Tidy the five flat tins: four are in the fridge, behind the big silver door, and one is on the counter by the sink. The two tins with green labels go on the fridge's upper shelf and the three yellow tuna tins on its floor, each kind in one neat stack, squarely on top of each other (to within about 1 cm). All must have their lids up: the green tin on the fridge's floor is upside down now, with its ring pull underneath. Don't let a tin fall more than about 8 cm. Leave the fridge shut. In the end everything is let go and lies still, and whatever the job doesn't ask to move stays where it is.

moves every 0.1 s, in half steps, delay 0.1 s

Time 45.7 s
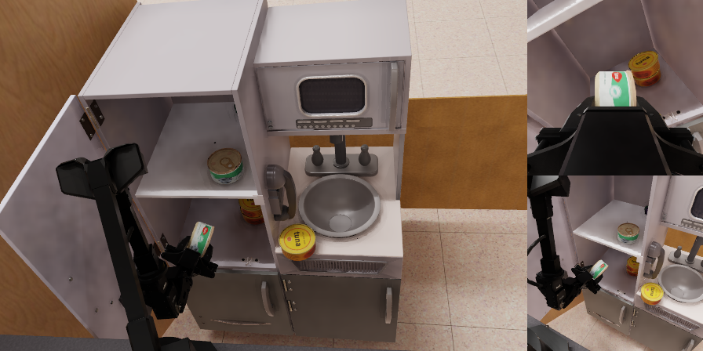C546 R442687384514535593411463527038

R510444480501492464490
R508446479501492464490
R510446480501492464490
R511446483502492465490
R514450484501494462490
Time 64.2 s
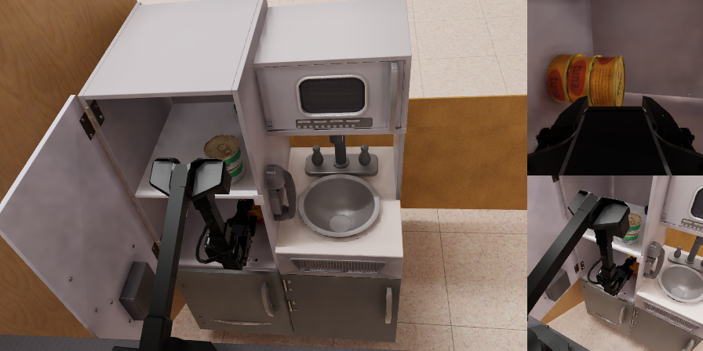C546 R462702417513525596495597475052

R455474449470488512500
R452468446468488512500
R456468447471490510500
R453470444471490510500
R455470443471490510500
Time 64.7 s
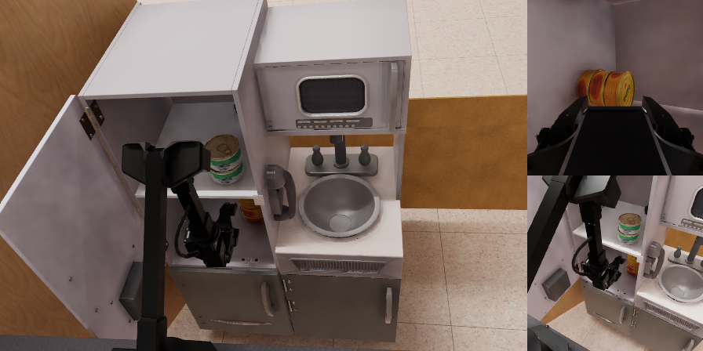C546 R454696405503549587490587451052

R454468445472490511500
R457468443473490509500
R457468443474490507500
R461470449476492506500
R465476457481492506500
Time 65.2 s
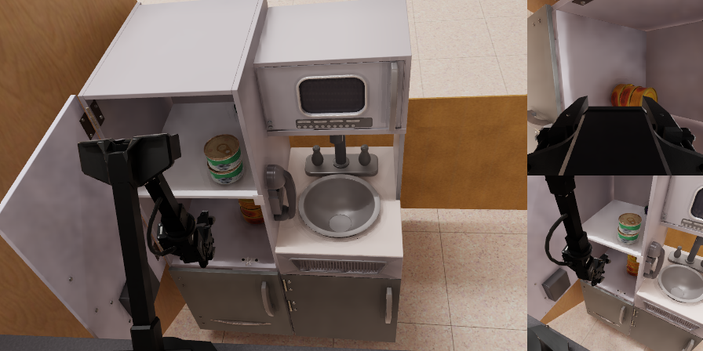C546 R444689391493569572487571430052

R471480464485494505500
R483490477492496504500
R484492481495496502500
R484494475491498501500
R483492477491496501500
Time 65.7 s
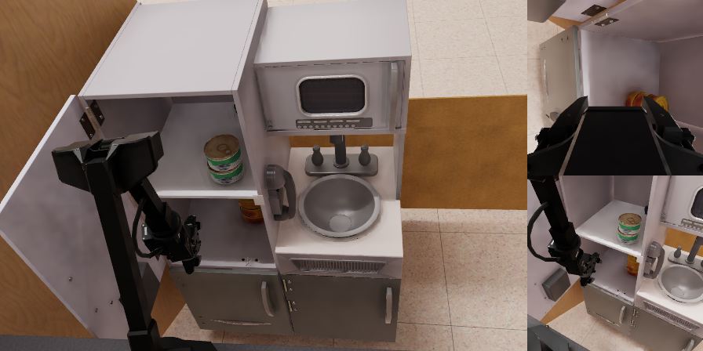C546 R439686384488576564487563423052

R485492482493496502500
R487494482493498502500
R487494482493498502500
R487494482493498502500
R487494482493496502500
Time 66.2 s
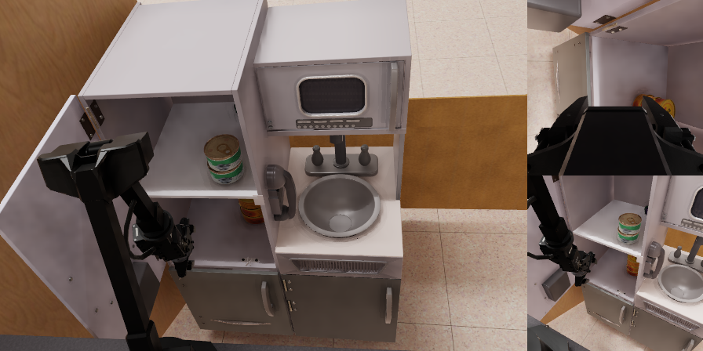C546 R437684381487579560487559420052

R490498486
R493498491
R496500494
R495502492
R495502492
R496502494
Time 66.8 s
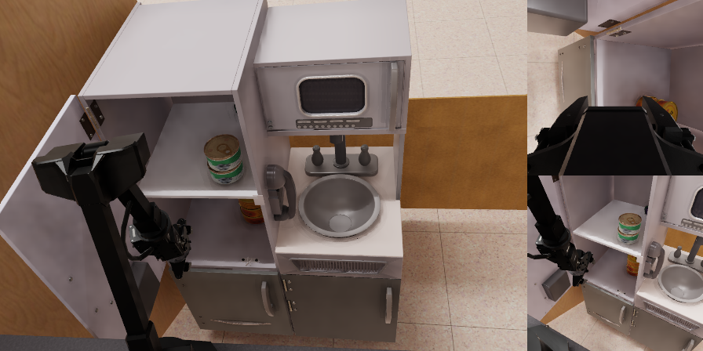C546 R436683380486580558488557419052

hold
R497500497
hold
hold
hold
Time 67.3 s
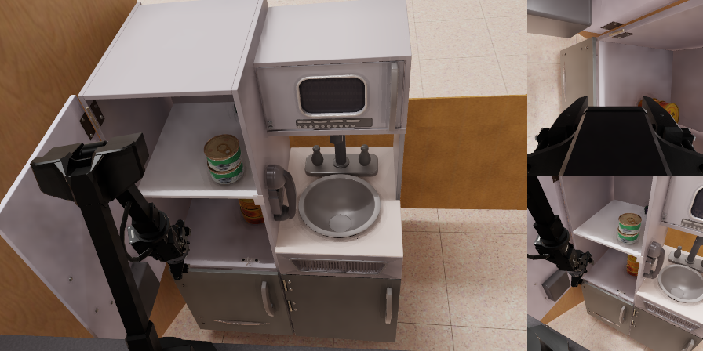C546 R436683379485580558488557418052

hold
R486490475491500501500
R471480451480498501500
R466472442478496502500
R465472446481496499500
R463472444484494498500
R463474444484494498500
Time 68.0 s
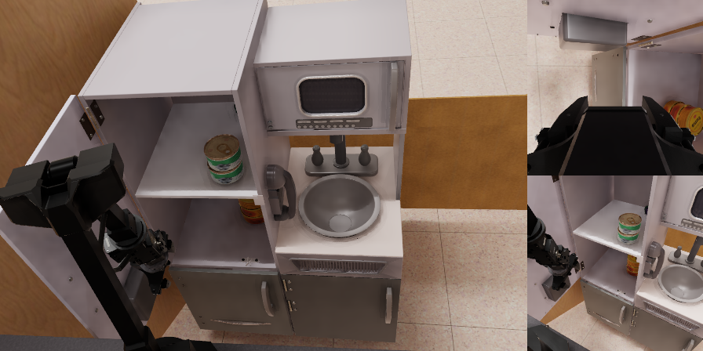C546 R429679366484589542488540409052

R465476444487496495500
R463474444489498494500
R464476442489494494500
R461474445491494495500
R461474445494498493500
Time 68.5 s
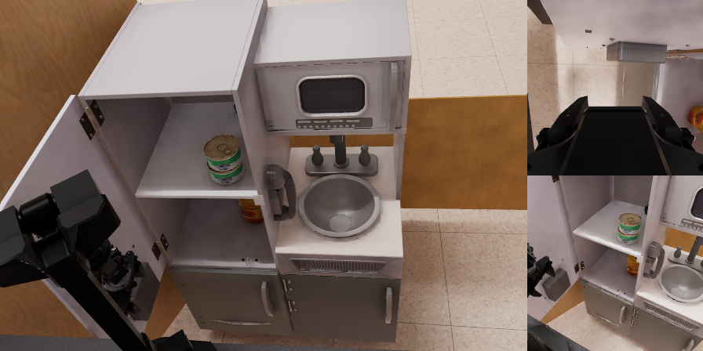C546 R420673351488595529490527404052

R458474446496494492500
R458474446496492492500
R458472446499494491500
R457470450500496494500
R454470453503494491500
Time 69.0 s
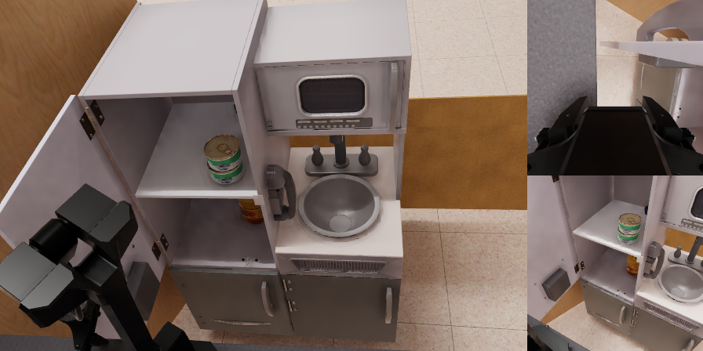C546 R413667335498597523492522403052

R452466457504494489500
R444460468507490488500
R439454480511492489500
R439456497513492488500
R440456512514492486500
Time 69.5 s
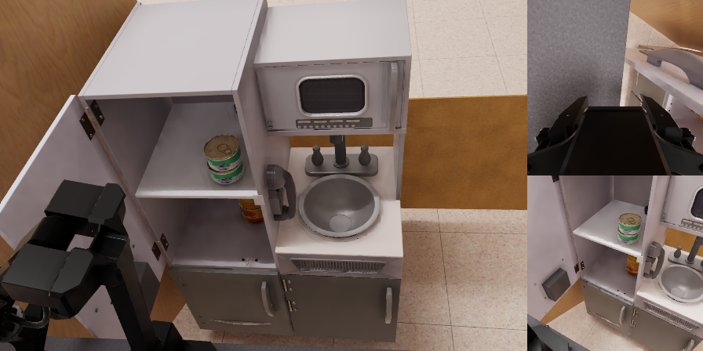C546 R401657327509595529498529404052

R445452544517496483500
R448448570520498480500
R468458575518500481500
R488470577513504481500
R497474571513504481500
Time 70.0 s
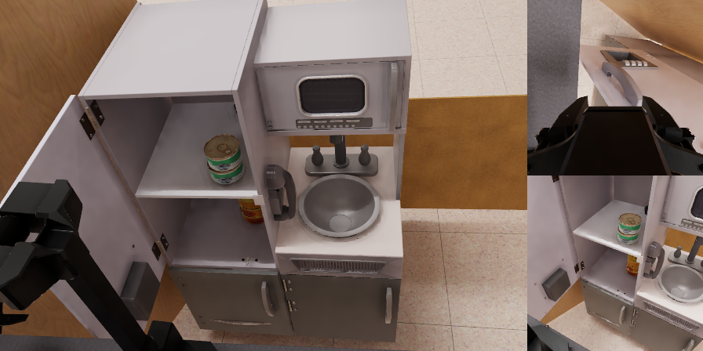C546 R391645339523587544508544410052

R504486574514504480500
R516494577514504480500
R519498569512506479500
R533506561513506477500
R543516557514506475500
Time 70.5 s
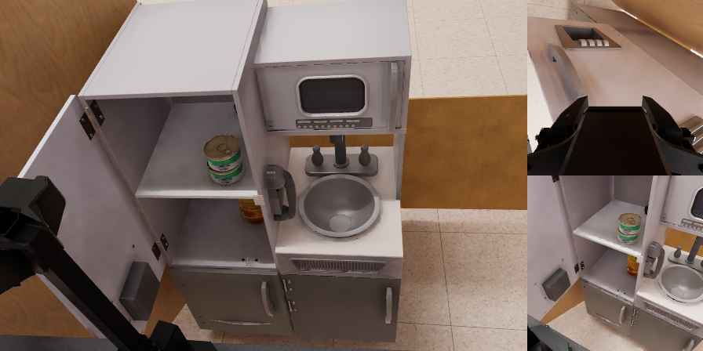C546 R394642357539574555515553417052

R538514540507506481500
R546514530508506479500
R560510529514506473500
R573512523517508466500
R578512519518508464500
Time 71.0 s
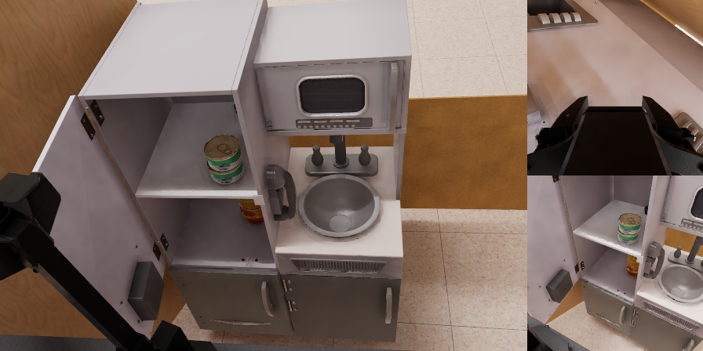C546 R403644365553558562525560424052

R577510516521506465500
R578506514527506467500
R575506515528504470500
R573506516529500473500
R574506519531500475500
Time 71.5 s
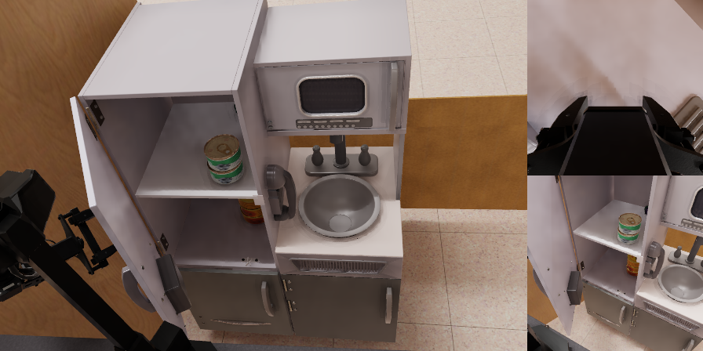C546 R421646368566525571540568439052

R578506520530500477500
R578506525529500479500
R579508527529500481500
R574506532528500483500
R571504537526502486500
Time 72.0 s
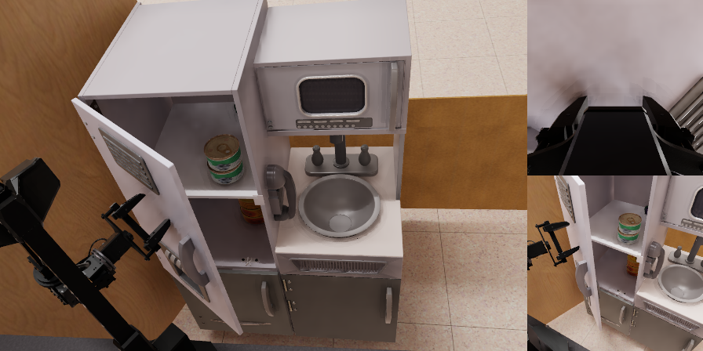C546 R437646375562489577555577466052

R567504544527502491500
R565502550526502493500
R560502557526502495500
R557500560527502495500
R541502539516504497500
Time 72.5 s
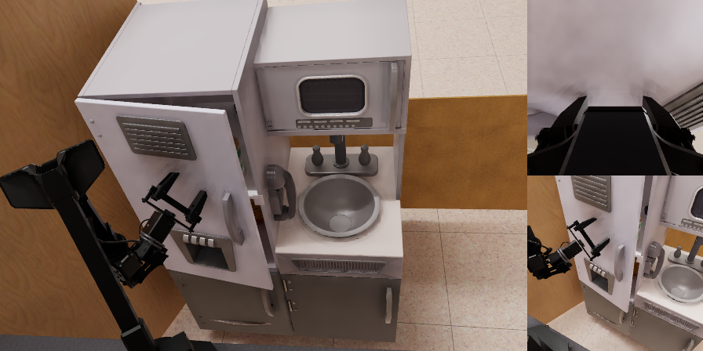C546 R449645387556465575562578489052

R530506524504506500500
R518506521
R507498505
R500488489504500501500
R496486475
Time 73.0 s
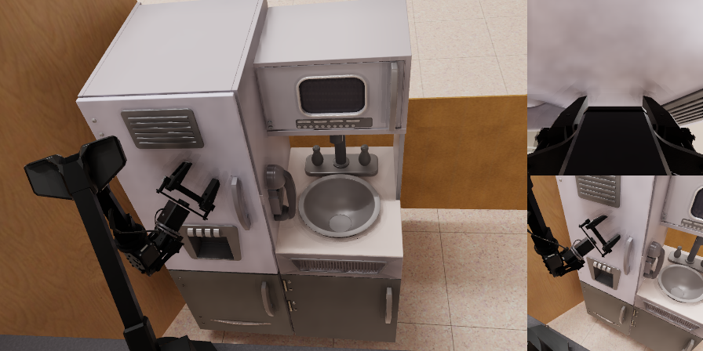C546 R453645391556460572563577493052

R492488469
R490492471
R490492475
R492494480
R495496485
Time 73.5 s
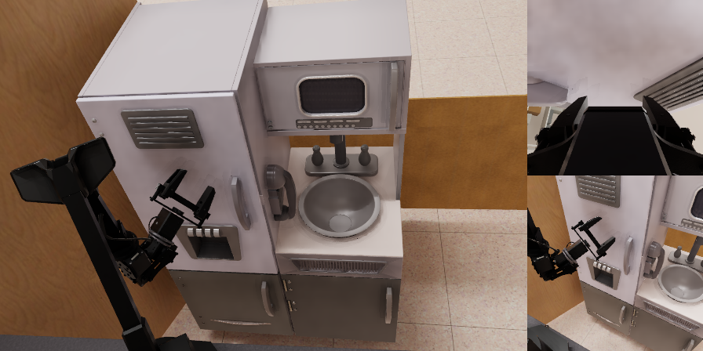C546 R452643384557461572562578493052

R497496486
R497496486
R495494485
R497494486
R498498493
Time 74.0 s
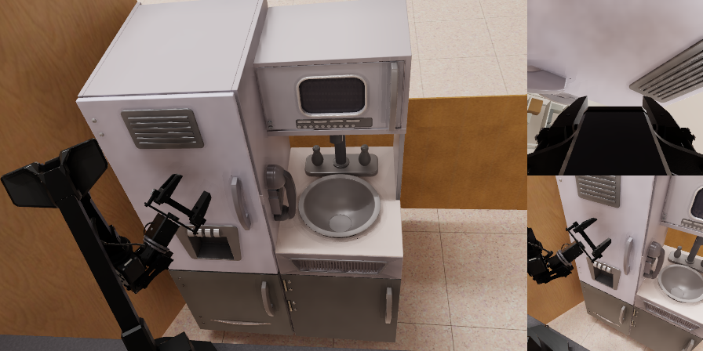C546 R451642381557461572562578493052

hold
hold
hold
hold
hold
hold
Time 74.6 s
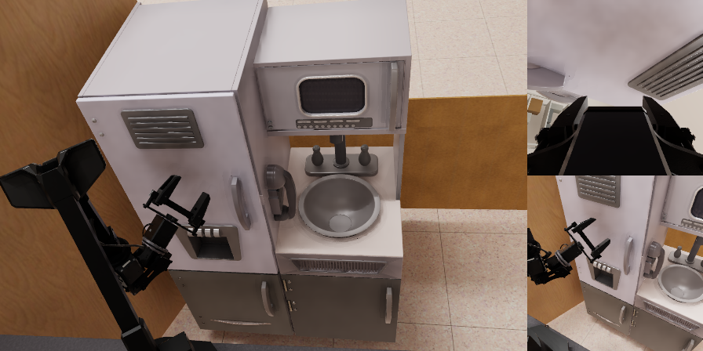C546 R451642380557460572562578493052

hold
hold
hold
hold
hold
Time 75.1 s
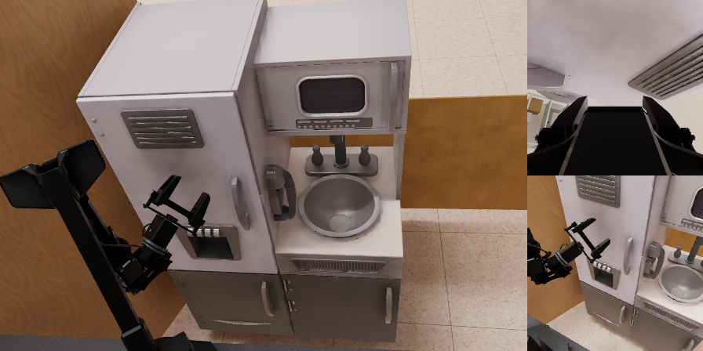C546 R451642380557460572562578493052

hold
hold
hold
hold
hold
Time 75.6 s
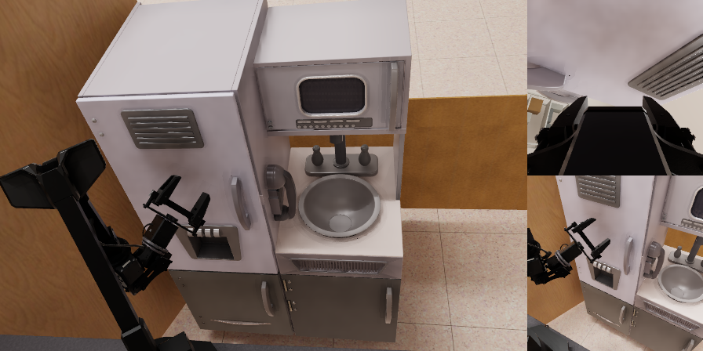C546 R451642380557460572562578493052

done
